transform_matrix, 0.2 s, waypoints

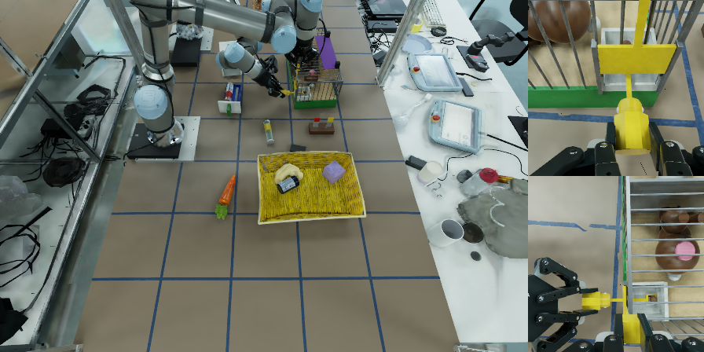R 569 -148 222, -2 21 -98, 100 7 0, 17. L 511 -149 74, 69 2 -72, 5 -100 2, 30. Camera 428 -1120 979, 0 50 -87, 100 0 0
right matrix: -0.070 0.997 -0.017 0.569 0.976 0.072 0.207 -0.148 0.208 -0.002 -0.978 0.222; gripper: 0.017
left matrix: 0.720 0.052 0.692 0.511 0.051 -0.998 0.023 -0.149 0.693 0.019 -0.721 0.074; gripper: 0.030

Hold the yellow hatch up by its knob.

right matrix: -0.070 0.997 -0.018 0.569 0.976 0.072 0.207 -0.148 0.208 -0.003 -0.978 0.222; gripper: 0.000
left matrix: 0.696 0.052 0.716 0.493 0.050 -0.998 0.024 -0.150 0.717 0.019 -0.697 0.073; gripper: 0.000
